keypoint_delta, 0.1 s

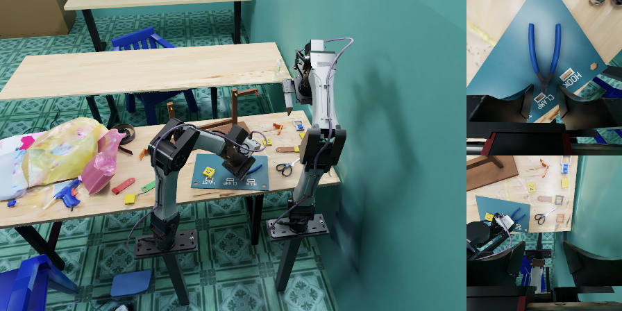R 235 657 855, -5 88 48, 99 0 11, 87. L 21 951 814, 38 86 35, 67 0 -74, 52. Camera 974, 0 72 70, 100 0 0

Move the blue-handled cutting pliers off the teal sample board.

L499500504495502501502502495
